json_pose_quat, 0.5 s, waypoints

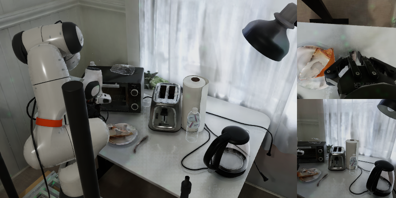R 397 285 21, -17 0 -99, 2 100 0, 26. Camera -408 -518 923, 73 42 -54, 50 -87 0
{"arm": {"position": [0.397, 0.285, 0.021], "rotation": [0.085, -0.008, -0.996, -0.001], "gripper": 0.026}}

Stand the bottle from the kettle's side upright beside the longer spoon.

{"arm": {"position": [0.416, 0.244, 0.164], "rotation": [0.069, 0.015, -0.997, 0.001], "gripper": 0.070}}
